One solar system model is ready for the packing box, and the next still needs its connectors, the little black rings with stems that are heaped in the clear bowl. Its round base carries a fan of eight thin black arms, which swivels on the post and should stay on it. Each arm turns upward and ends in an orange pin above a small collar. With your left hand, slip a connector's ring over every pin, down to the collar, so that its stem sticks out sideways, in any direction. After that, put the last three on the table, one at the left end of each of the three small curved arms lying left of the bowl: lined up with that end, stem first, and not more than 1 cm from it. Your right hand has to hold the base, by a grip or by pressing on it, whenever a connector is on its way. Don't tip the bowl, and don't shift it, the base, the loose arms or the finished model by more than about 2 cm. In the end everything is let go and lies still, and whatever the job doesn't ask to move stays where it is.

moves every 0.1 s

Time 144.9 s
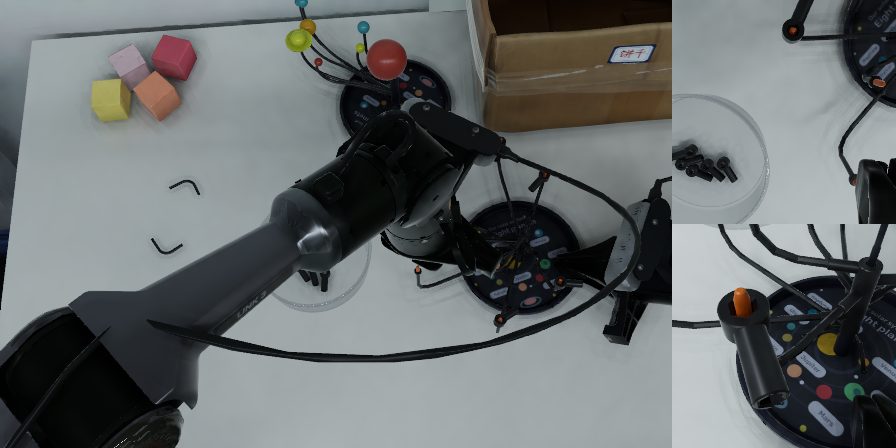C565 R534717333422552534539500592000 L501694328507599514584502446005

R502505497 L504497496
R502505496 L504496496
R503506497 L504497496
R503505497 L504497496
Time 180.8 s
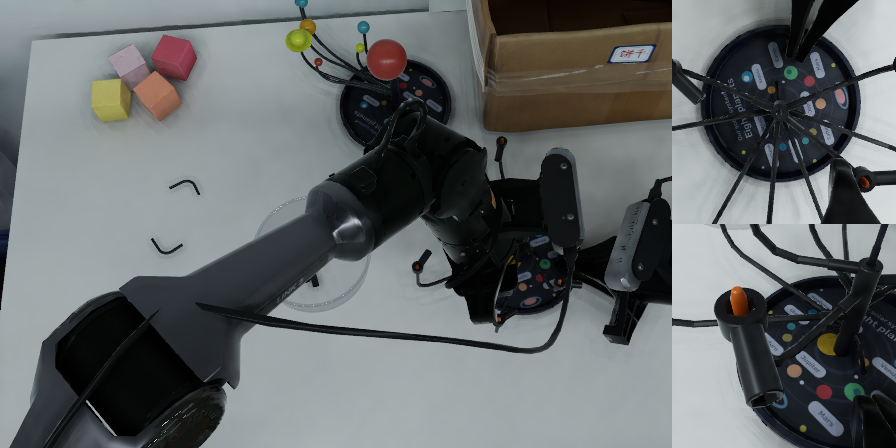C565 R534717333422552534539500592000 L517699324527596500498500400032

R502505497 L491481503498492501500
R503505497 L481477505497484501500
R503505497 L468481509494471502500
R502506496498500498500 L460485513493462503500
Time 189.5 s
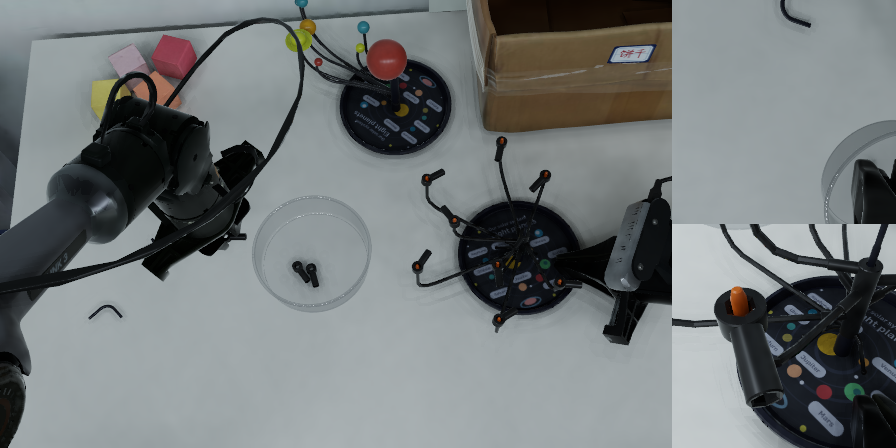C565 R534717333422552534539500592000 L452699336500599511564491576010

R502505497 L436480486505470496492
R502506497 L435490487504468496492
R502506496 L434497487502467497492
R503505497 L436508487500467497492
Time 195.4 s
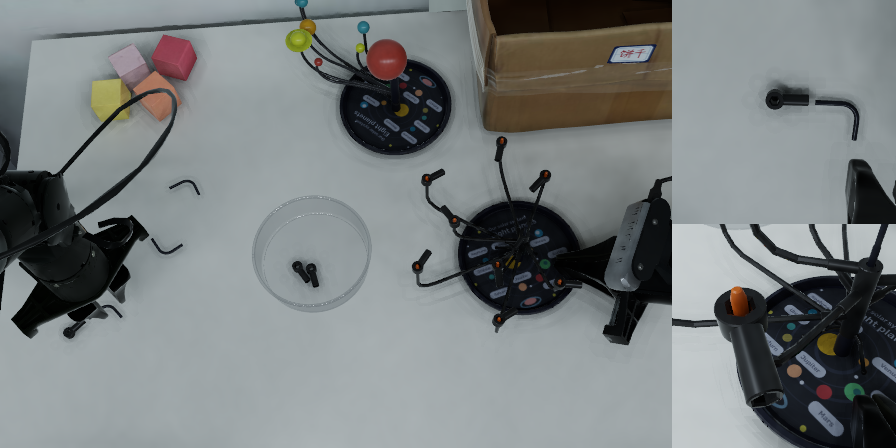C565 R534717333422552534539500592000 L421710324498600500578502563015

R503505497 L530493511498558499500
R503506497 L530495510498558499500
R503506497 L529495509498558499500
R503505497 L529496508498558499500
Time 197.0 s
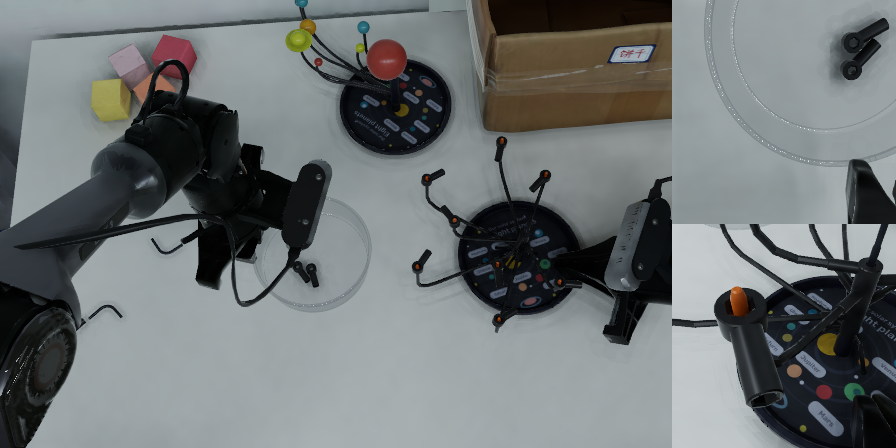C565 R534717333422552534539500592000 L456709337501600499467499406015

R503505497 L528500505500534498500
R503505497 L521501504500524498500
R503505497 L517502502499517498500
R503505497 L511500500499509499500
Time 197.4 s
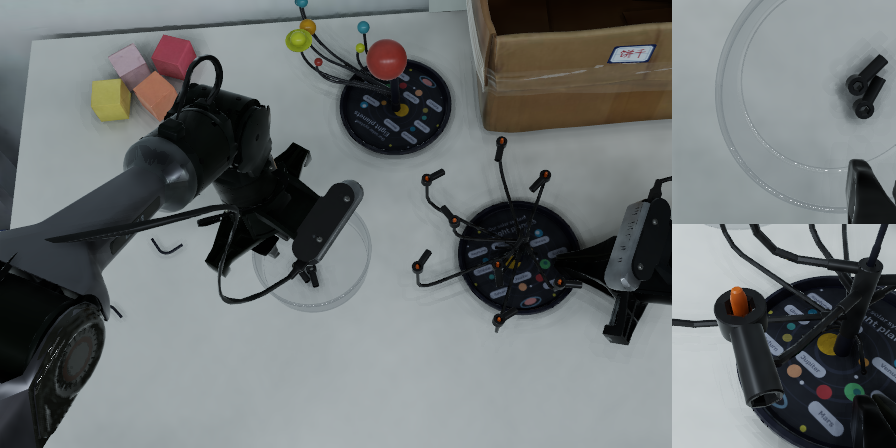C565 R534717333422552534539500592000 L462710339501600499444500417015

R503505497 L507499499499505499500
R503505497 L506497498
R503505497 L505497498
R503505497 L505497498
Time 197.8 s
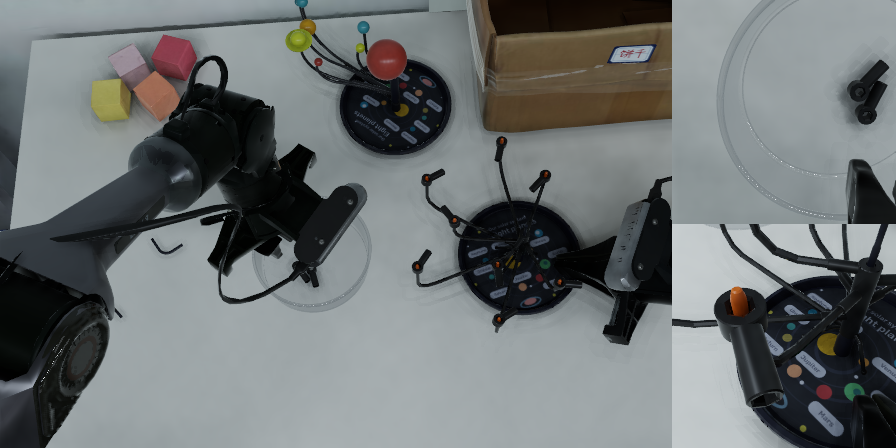C565 R534717333422552534539500592000 L463711339501600499441500419015

R503505497 L504497499
R503505497 L504498499
R503505497 L503499499
R503505497
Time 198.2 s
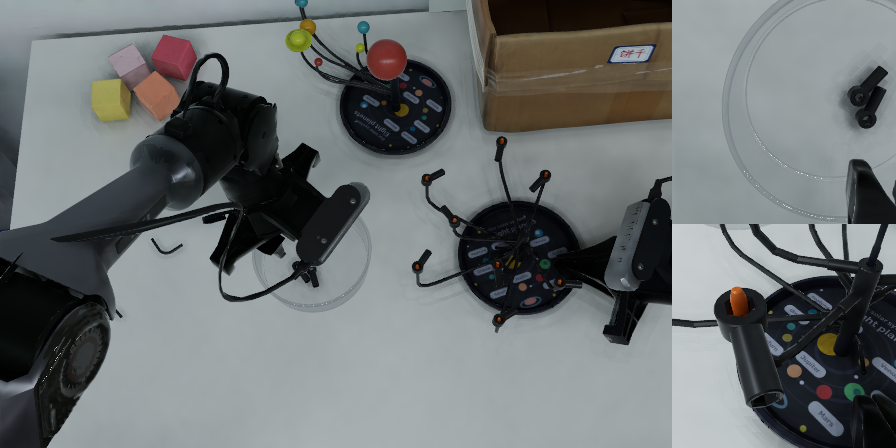C565 R534717333422552534539500592000 L464710339502600498440500420015

R503505497
R503505497
R503505497
R503505497 L501503499
R503505497 L502507497
R503505497 L502511496
R503505497 L503514496500499499500
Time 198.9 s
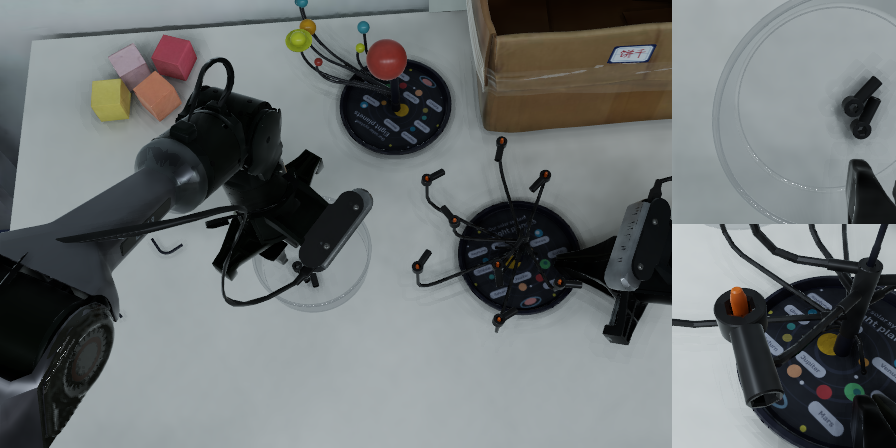C565 R534717333422552534539500592000 L464712337502600497440498420015

R503505497 L502515497
R503505497 L502515499
R503505497 L501514499
R503505497 L501513500
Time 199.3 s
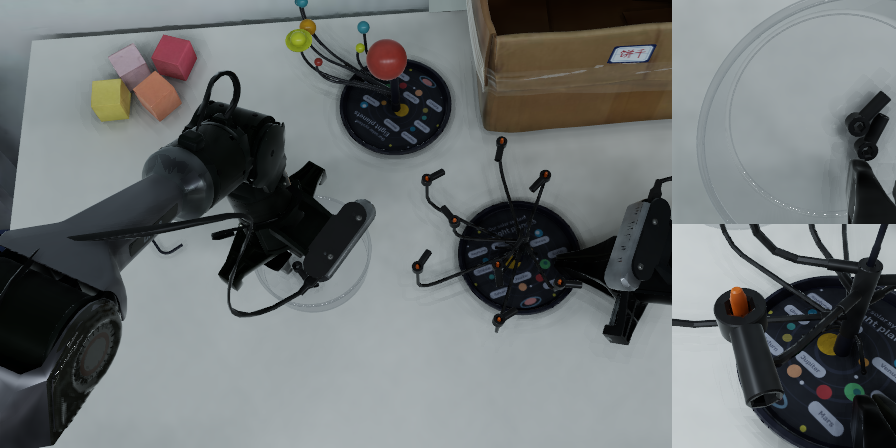C565 R534717333422552534539500592000 L465716337502600496440499420015

R503505497 L500509500
R503505497 L500505501
R503505497 L500503500
R503505497 L500502501
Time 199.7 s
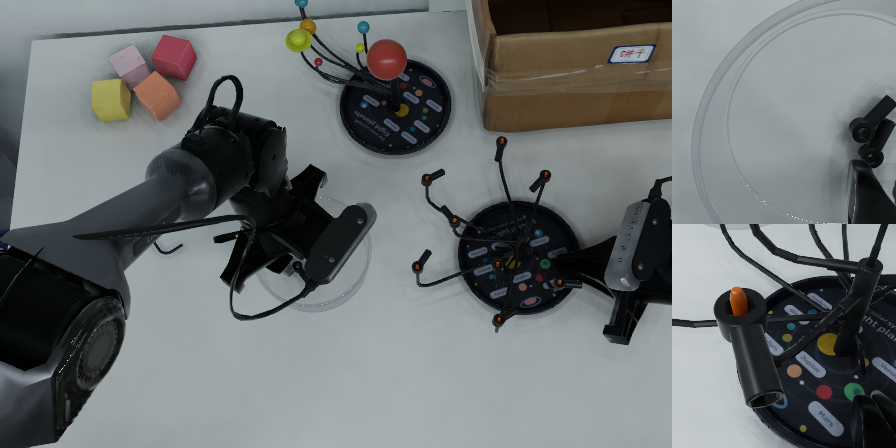C565 R534717333422552534539500592000 L465717337503600497440499420015

R503505497 L500502501
R503505497 L500502500
R503505497
R503505497
R503505497
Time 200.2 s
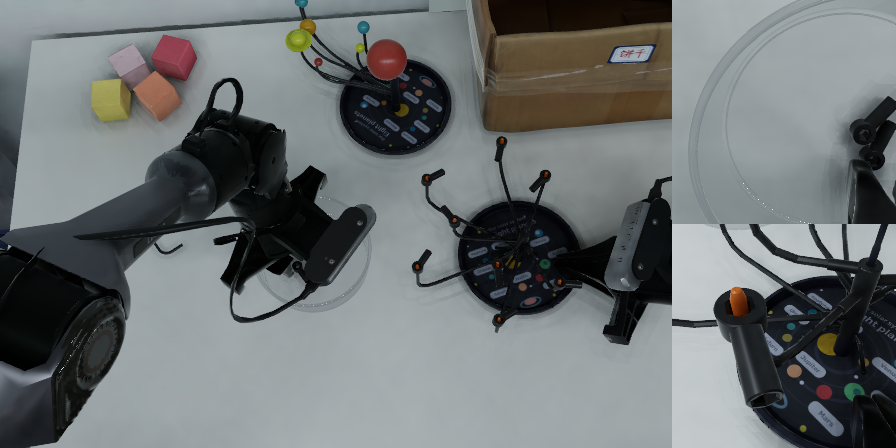C565 R534717333422552534539500592000 L465718337503600497440499420015

R503505497
R503505497
R503505497 L500502501
R503505497 L501503501
R503505497 L501504501
R503505497 L501505501
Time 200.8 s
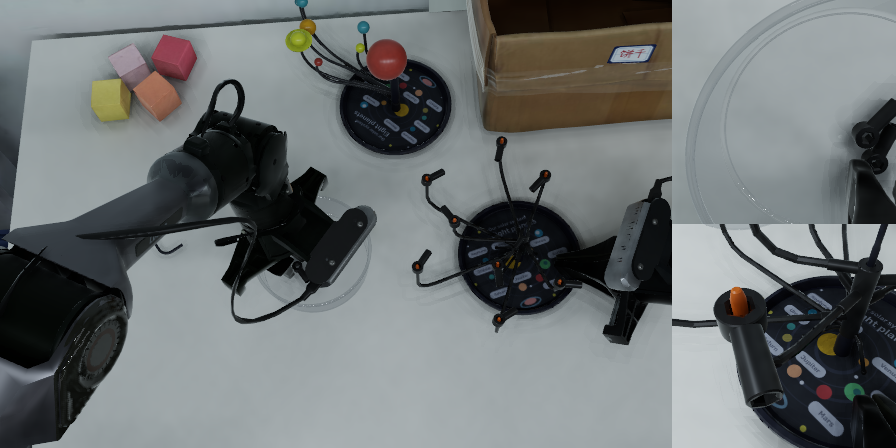C565 R534717333422552534539500592000 L465719337503600497440499420015

R503505497 L501503501
R503505497
R503505497
R503505497
R503505497
R503505497
R503505497
R503505497
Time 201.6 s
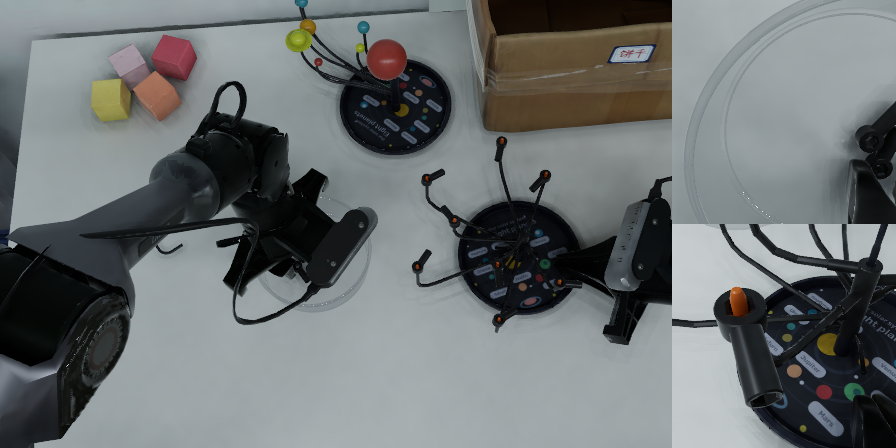C565 R534717333422552534539500592000 L465719337503600497440499420015

R503505497 L500500501500500501486
R503505497 L500500501500500500486
R503505497 L500500501500500500492
R503505497 L500500501500500500492
R503505497 L500500501500500500492
R503505497
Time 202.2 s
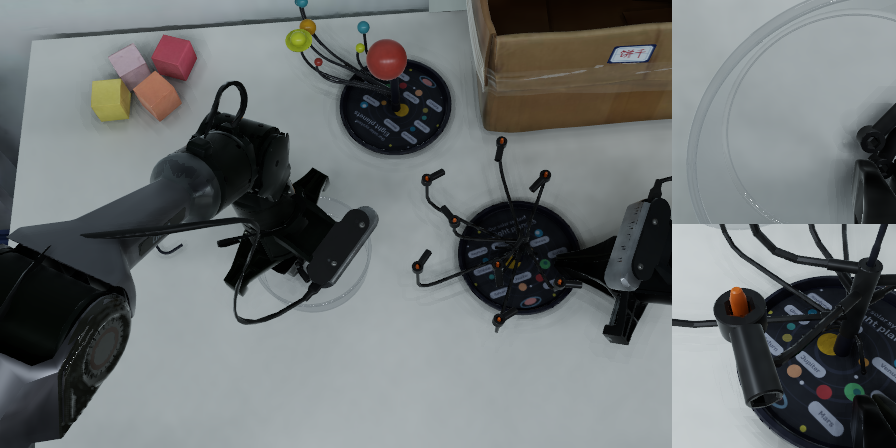C565 R534717333422552534539500592000 L465719337503600497441499420009

R503505497
R503505497
R503505497
R503505497
R503505497
R503505497
R503505497
R503505497 L499491500
R503505497 L499483500
R503505497 L494470502502493499492
R503505497 L489458504505487498492
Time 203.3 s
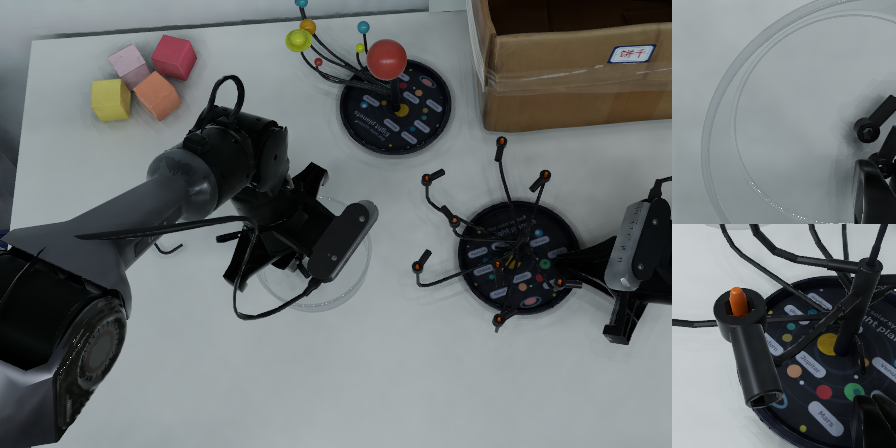C565 R534717333422552534539500592000 L465715338504600499443501418009

R503505497 L473455512506472498492
R503505497 L457459517505460497492
R503505497 L445472520502451497492
R503505497 L440481521500446497492
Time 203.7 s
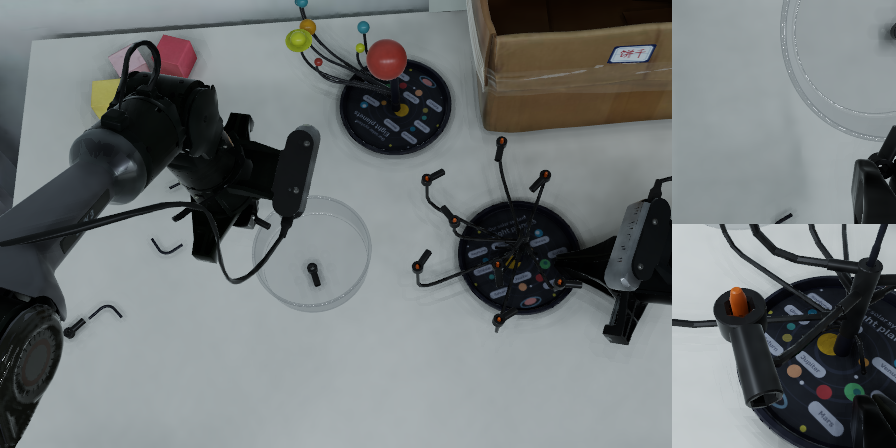C565 R534717333422552534539500592000 L453704345506600507485508401009

R503505497 L439490522498445498492
R503505497 L440494524498444498492
R503505497 L444505523497448498492
R503505497 L447515521496452498492
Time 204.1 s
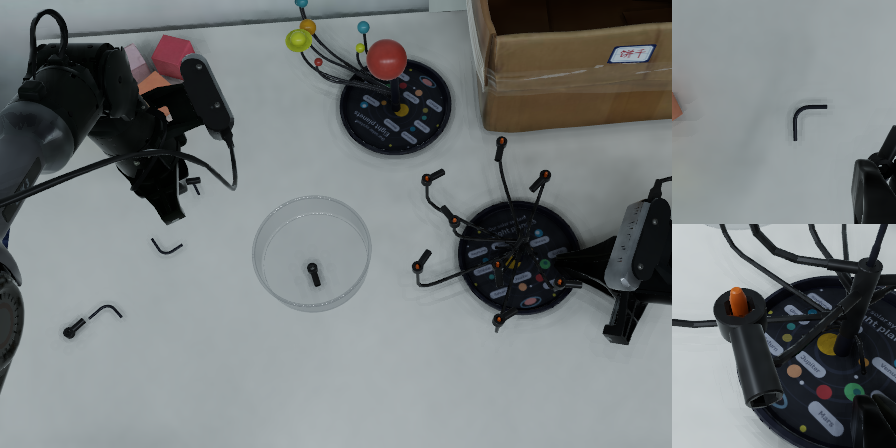C565 R534717333422552534539500592000 L434704354504600508545506411009

R503505497 L458522515495463499492
R503505497 L468525510494472499492
R503505497 L481521504495482500492
R503505497 L490516501495490500492
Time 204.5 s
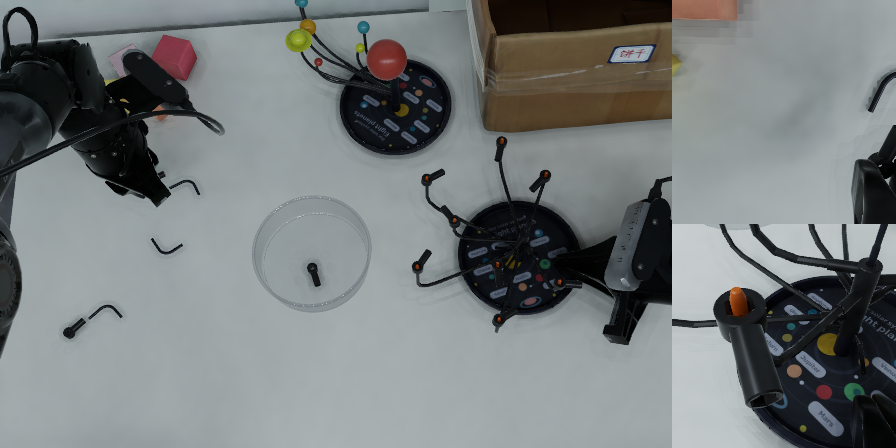C565 R534717333422552534539500592000 L425713358503600504570501429009

R503505497 L495507499497495500492
R503505497 L497501499
R503505497 L498497499
R503505497 L498497499
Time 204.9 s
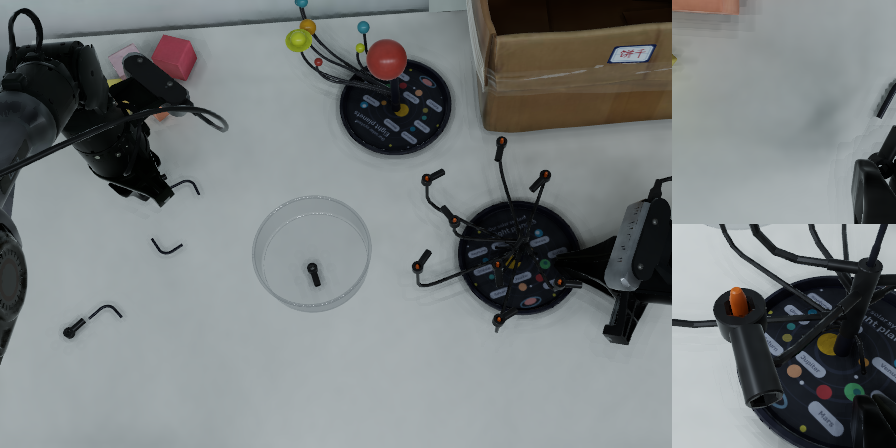C565 R534717333422552534539500592000 L425714358503600502572500430009

R503505497 L498497498
R503505497 L498497498
R503505497 L498498498
R503505497 L498498499
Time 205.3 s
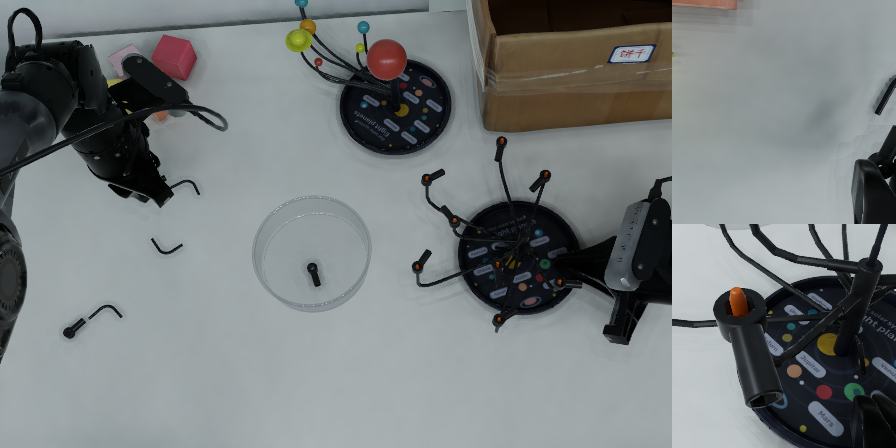C565 R534717333422552534539500592000 L425714358503600501572499431009

R503505497 L498498500
R503505497 L499498500
R503505497 L500498500
R503505497
R503505497
R503505497
R503505497
R503505497 L499501500500501501492
R503505497 L498504500500502501492
R503505497 L497507499
R503505497 L497510499500503500492
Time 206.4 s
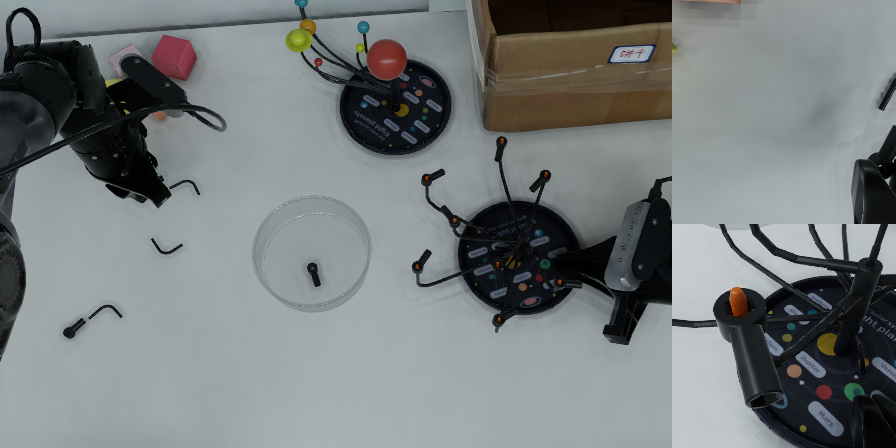C565 R534717333422552534539500592000 L424714357502600501572499431009

R503505497 L497512499
R503505497 L497514500
R503504497 L498517501
R503505497 L499519500
